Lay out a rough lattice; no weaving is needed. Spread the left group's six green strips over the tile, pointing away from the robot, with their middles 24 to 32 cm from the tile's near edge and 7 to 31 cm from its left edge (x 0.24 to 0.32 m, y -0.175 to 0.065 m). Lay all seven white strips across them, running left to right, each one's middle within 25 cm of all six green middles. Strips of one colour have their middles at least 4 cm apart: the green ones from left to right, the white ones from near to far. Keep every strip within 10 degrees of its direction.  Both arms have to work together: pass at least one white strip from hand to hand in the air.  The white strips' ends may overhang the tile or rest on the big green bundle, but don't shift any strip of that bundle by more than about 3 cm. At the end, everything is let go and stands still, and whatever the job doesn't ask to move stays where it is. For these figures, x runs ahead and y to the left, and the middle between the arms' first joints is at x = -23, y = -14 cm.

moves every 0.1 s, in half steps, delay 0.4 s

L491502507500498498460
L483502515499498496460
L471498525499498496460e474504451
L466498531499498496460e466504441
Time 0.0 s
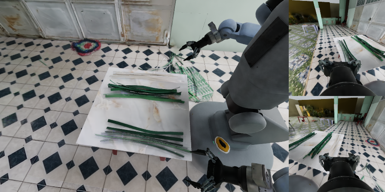C553 R560644442418556489486499599104e703605412 L538647278424557531537499593104e684608269

L470504535497500491464
L468500535499498494477
L473508538495500491491
L469510539496498489500e396436360
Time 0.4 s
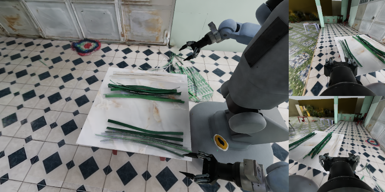C553 R560644442418556489486499599104e703605412 L534648280425559528534498594057e680608263

L462510546496500487500e366446371
L457510549496498487500
L449508548496496489500
L445504549496496489500e336496451
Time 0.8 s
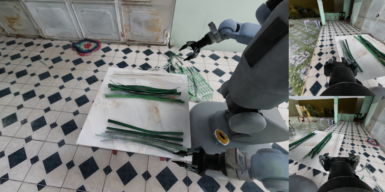C553 R560644442418556489486499599104e703605412 L526648285427564525530497595028e667601240

L441502549496496489500e335498469
L437502546494496489500
L435502550496494489500
L430500553496494489500e355524530
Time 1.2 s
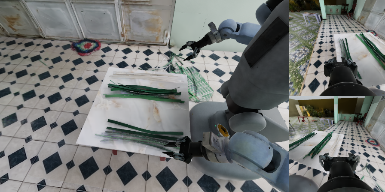C553 R560644442418556489486499599104e703605412 L518651294433571520525496597028e639596223

L425502558496494487500e348518543
L418504561494492487500
L409510567495492485500
L403518577495496481500e349494583
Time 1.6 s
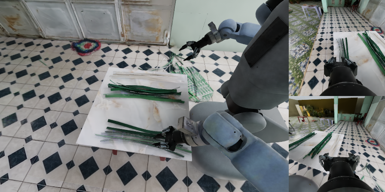C553 R560644442418556489486499599104e703605412 L507653303440578515520497598028e609600223

L403530566495500483500e362460571
L407540559495504485500
L423548545492508486500
L434546539494510489500e411422545
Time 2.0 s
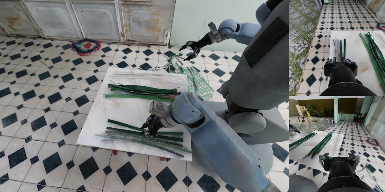C553 R560644442418556489486499599104e703605412 L493656316449586510515498599028e581604235

L449540526495508491500e429424536
L453530514495506493500
L468520511495504495500
L481512507e472466522
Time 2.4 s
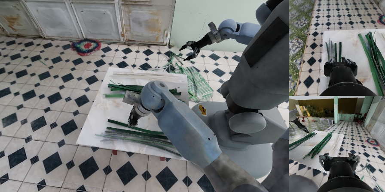C553 R560644442418556489486499599104e703605412 L477664330460591510520498598028e558596248

L491506505e484474507
L494502497
hold
hold
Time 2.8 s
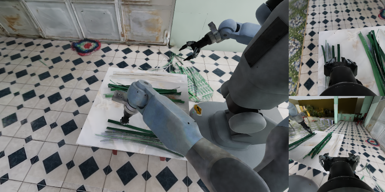C553 R560644442418556489486499599104e703605412 L470670334465593510524499597028e549586254

hold
L500508502
L500516502
L502528500e491484505
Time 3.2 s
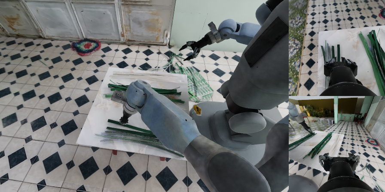C553 R560644442418556489486499599104e703605412 L469670334465593509524500597028e547583255

L504540501e489478506
L501532496
L500524498
L500516500
L504516501e489472506
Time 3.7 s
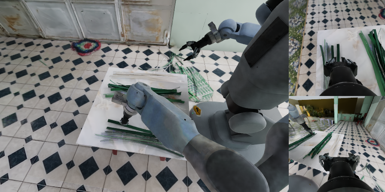C553 R560644442418556489486499599104e703605412 L469674335465593510524499597028e546582255

L502510498e489470504
L497500493
L500500498500502498472
L500500500500502498472
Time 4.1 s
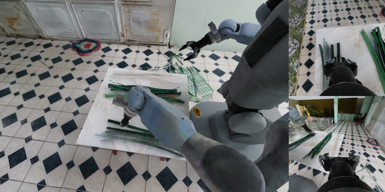C553 R560644442418556489486499599104e703605412 L469678335465593509524499597028e545581257

L498500498500500500483
L500500500500500500486
L502500500500500500486
L502500500500500500486
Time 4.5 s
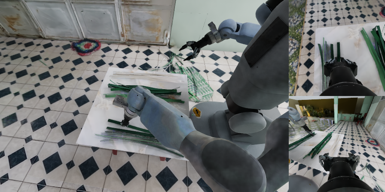C553 R560644442418556489486499599104e703605412 L470679335465593510525499597016e544577257

L502492500
L502482500
L498466500
L496454501e493456495
L496460501e490450498
